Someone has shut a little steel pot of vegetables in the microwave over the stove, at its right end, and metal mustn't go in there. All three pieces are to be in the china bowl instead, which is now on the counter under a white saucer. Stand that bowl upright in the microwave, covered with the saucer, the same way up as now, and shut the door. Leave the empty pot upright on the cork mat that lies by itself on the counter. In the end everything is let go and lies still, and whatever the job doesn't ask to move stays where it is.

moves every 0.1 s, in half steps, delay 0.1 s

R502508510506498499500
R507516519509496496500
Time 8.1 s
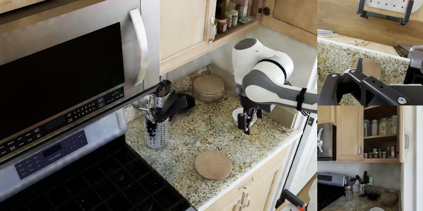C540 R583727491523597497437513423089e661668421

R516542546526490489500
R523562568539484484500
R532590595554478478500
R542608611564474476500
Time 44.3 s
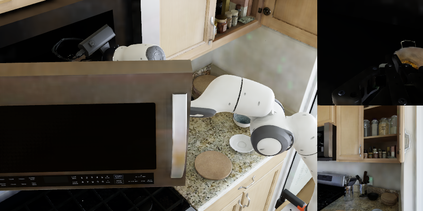C540 R425671511420538547550501586007e583697463

R502502500500500500493
hold
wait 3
R507494494
R512486489
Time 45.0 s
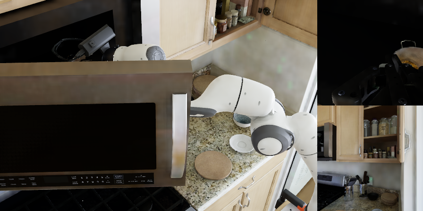C540 R425671510420538546550500587007e583696463

R515478486
R516470482
R515472484
R512478489
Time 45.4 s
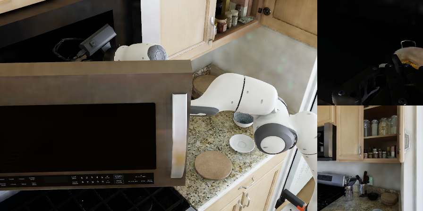C540 R427670509420538546550500587007e585694462

R507486494
R505488497
R504490499
R504488499
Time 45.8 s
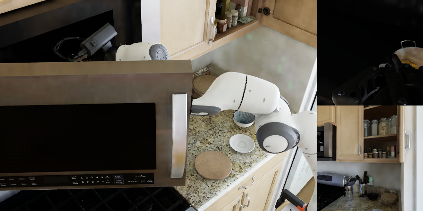C540 R427669508420538546549500587007e586692461

R502488500
R502490500
R500494500
hold
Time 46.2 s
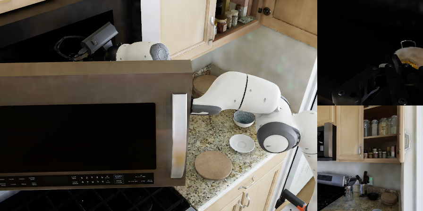C540 R428668508419538546550501587007e586692461

hold
hold
hold
hold
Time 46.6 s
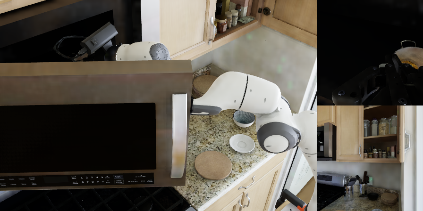C540 R428668507420538546550501586007e586692461

hold
hold
hold
R496502501
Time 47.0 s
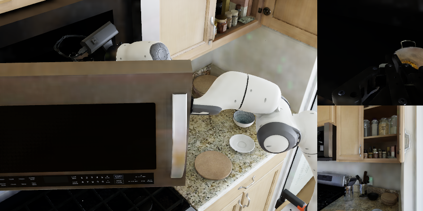C540 R428667508420538547550501586007e586692461

R496502501
R504502493
R515500484
R539498459500498498493
R564496436
R594496415499496494493
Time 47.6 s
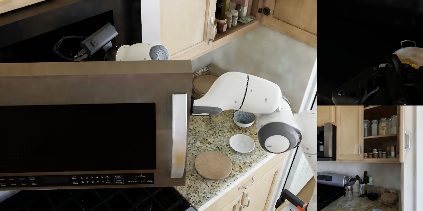C540 R428667505420537547550501586007e588690460

R620498402498496492493
R652506406498496490493
R674516413498500492493
R701528437496504493493
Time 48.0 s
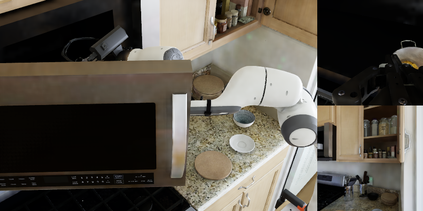C540 R439663492419538545549500587007e602677455

R720538455497508495493
R731550475497512495493
R737556490499516496493
R732568514499526496493
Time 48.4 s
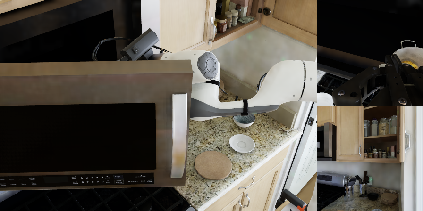C540 R463662487422539549554500584007e626666448

R727576532499534496493
R710588557499544496493
R696592573500550498493
R677596588500556498493
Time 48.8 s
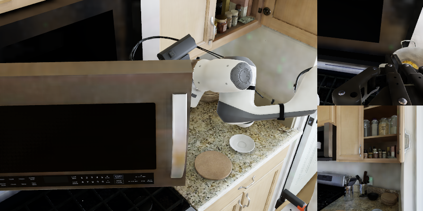C540 R492669494433540563569501573007e649663441

R663598597501560498493
R651602600502562500493
R641604601502560500493
R634610598500558502493
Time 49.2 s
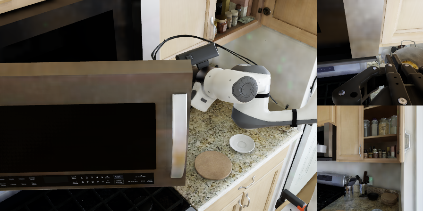C540 R514681510456541580588501548007e658664435

R628612598501556504493
R623618595501554506493
R620624592501550506493
R613632589501548506493
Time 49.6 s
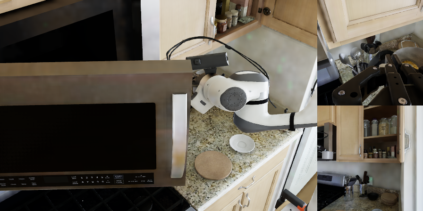C540 R531696527481541589598504519007e657665433

R606638587501546506493
R599644584500544508493
R593646584500542508493
R591646584500540510493
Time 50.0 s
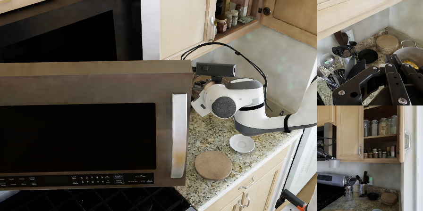C540 R547714542502540591599509494007e652664434

R590646587500540510493
R586646590501538514493
R583644595502536516493
R579644600503536520493
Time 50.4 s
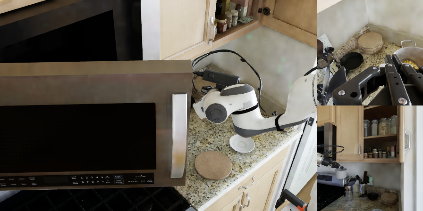C540 R559733557518540590595517473007e643663442

R578642604504534524493
R569638611505532530493
R560634617506530533493
R553632623507528537493
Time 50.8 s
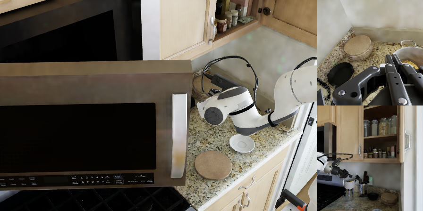C540 R572752573530540587585531457007e634665455

R549632628508526541493
R543630631509524545493
R540630634510522549493
R535624631512520549493
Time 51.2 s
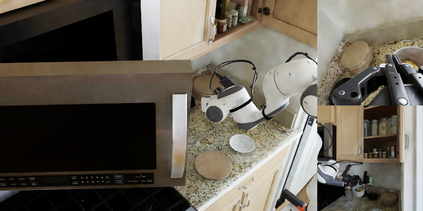C540 R581769593534540585569551449007e626670472

R532620626512518547493
R525606607510516541493
R518594590507512535493
R509570562503508528493
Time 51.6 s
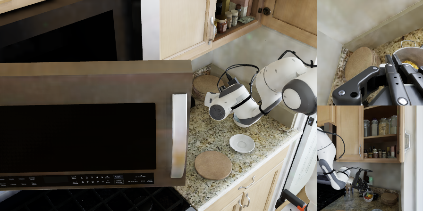C540 R588784612535540585550569447007e621679487

R501552539501504520493
R498532517497500513493
R494522501496498507493
R496516493495498505493
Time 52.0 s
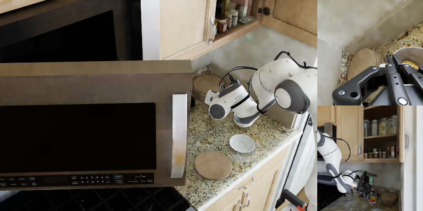C540 R589790620535540585542575448007e619685494

R499514488495498503493
R500514485495496503493
R500516485494496501493
R502514485494498501493
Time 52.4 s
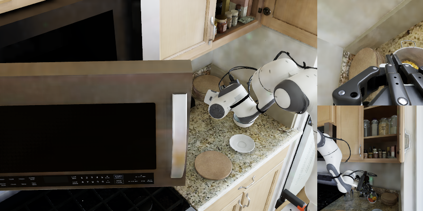C540 R588790621534540585541575448007e619686495

R505512486
R505506488
R504502491
R500498494
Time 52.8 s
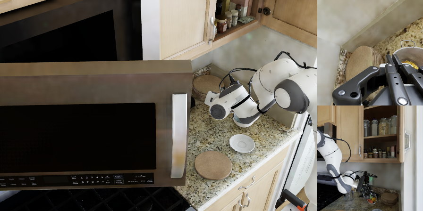C540 R588792620533542584541574447007e619686495

R501494496
R500492498
R501492498
R501494498
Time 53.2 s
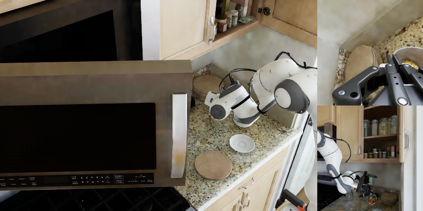C540 R588793619533542584541574447007e619686495

R503496497
hold
hold
hold
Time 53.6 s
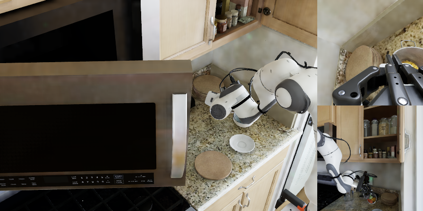C540 R589792619533542584541574447007e619685495

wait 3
R508504508502502508493
R516510515505506513493
R536524530512514530493
R550536545517520543493
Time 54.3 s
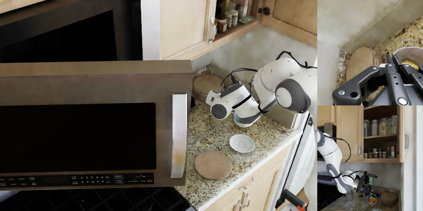C540 R590792620533542584537576447007e620685495

R563550554519524551493
R566556560520526555493
R558552549523526558493
R546544536525526558493
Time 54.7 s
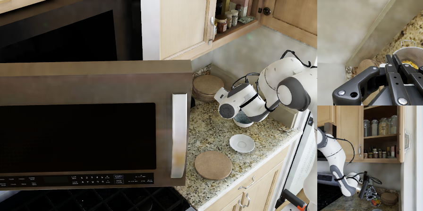C540 R601796624534543584510587452007e623687498

R535536518527526557493
R528528505527524557493
R524524496525522551493
R527520491524520546493
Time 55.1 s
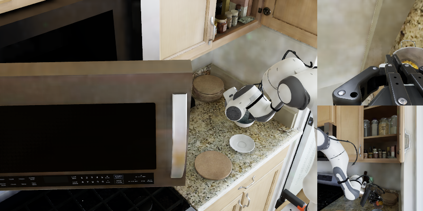C540 R608801626533542584478591464007e625689501

R526518489522518540493
R524514488521518536493
R521510486520516532493
R519508487520516530493
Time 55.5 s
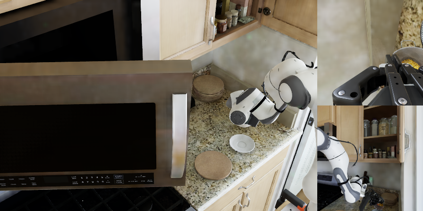C540 R612803624533541585456587476007e626689502

R517506485522514530493
R519506485522514530493
R519504485520514532493
R519502485520514532493
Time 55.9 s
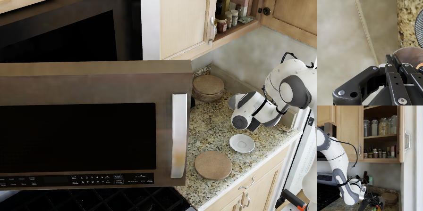C540 R615805622534538586442580487007e627689502

R519500485520514532493
R517498485520514530493
R515498484520512530493
R515498484520512530493
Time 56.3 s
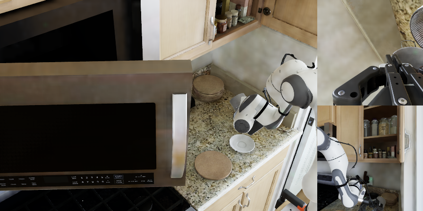C540 R617806620534536587429570499007e628688502

R513490484519512528493
R513482486519510528493
R510472489516508523493
R508466492513506517493
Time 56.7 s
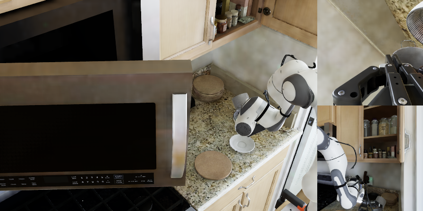C540 R619806618534534587419558509007e629687501

R507470494509504510493
R503480495507502504493
R503490497
R501496498
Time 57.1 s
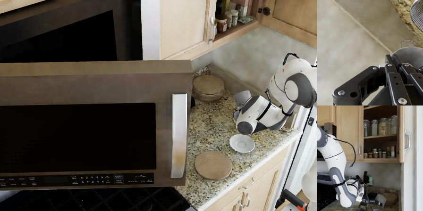C540 R620802617534533588416553513007e630685499

hold
hold
hold
hold
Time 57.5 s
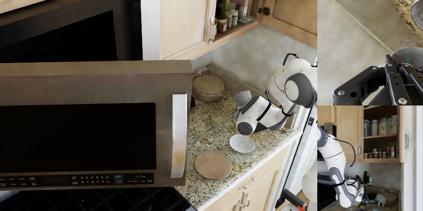C540 R620802617535532588416553513007e630685499

hold
hold
hold
R495500497497496495493
